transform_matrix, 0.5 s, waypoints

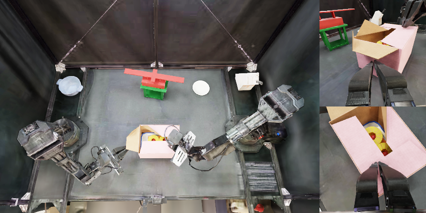R -89 -57 134, 35 58 -74, 85 -53 -1, 0. L -88 136 100, 60 -80 -6, -80 -60 -1, 0. Camera -308 4 1033, 42 -2 -91, -2 -100 1
right matrix: 0.398 0.850 0.347 -0.089 0.624 -0.527 0.577 -0.057 0.673 -0.013 -0.740 0.134; gripper: 0.000
left matrix: 0.030 -0.798 0.602 -0.088 -0.053 -0.603 -0.796 0.136 0.998 -0.008 -0.060 0.100; gripper: 0.000

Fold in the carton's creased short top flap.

right matrix: 0.403 0.844 0.355 -0.085 0.630 -0.537 0.562 -0.059 0.665 -0.003 -0.747 0.130
left matrix: 0.073 -0.795 0.603 -0.089 -0.116 -0.607 -0.786 0.131 0.990 -0.013 -0.137 0.125
